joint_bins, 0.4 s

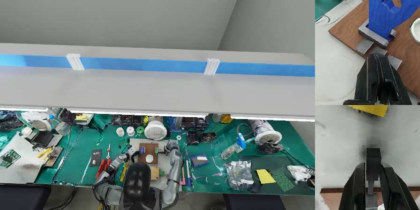R joints -101 -32 141 52 -107 9 -53, 341 -132 20, -4 18 -98, -100 -5 3, 14. L joints -31 51 -29 -1 -36 24 -26, 319 97 25, 52 -64 -56, -78 -62 0, 0. Camera -48 -66 1090, 64 3 -76, 7 -100 2

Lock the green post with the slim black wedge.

126 128 126 137 129 129 122 0 128 128 128 128 128 128 128 0
